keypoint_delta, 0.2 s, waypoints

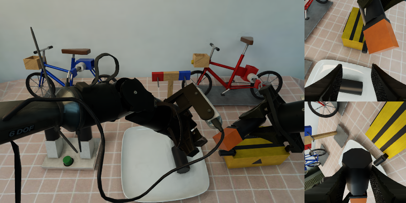R 218 361 278, -48 76 44, 48 65 -59, 36. L 95 383 266, 67 71 21, 31 -1 -95, 44. Camera 541, -2 72 70, 100 2 0

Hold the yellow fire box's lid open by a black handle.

R518508490534539472498489509 L528521495487513504503498498
